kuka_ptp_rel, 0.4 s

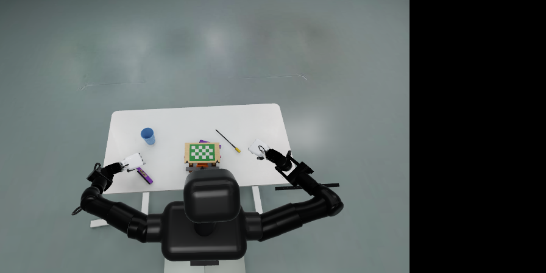R joints 88 -73 -14 104 -112 12 9, 389 -286 168, -10 14 -98, 81 59 0, 30, tips -45 122 184, -47 172 203, -49 123 148, -68 130 138, -88 137 128. L joints -49 55 5 -56 125 38 -31, 378 397 33, -2 1 -100, 52 -86 -2, 39, tips 36 106 189, 39 181 200, 43 125 148, 65 130 140, 85 134 133. Camera -90 -7 1309, 47 0 -88, -1 -100 0

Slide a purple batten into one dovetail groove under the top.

R: GRIP(35.6)
R: SET_thumb({thumb_x 0.0, thumb_y -0.9, thumb_z 0.4})
L: PTP_REL {A1 1.38, A2 -1.86, A3 0.11, A4 2.77, A5 0.32, A6 2.24, A7 0.43}
L: GRIP(36.0)
L: SET_index({index_x 0.1, index_y -0.9, index_z 0.0})
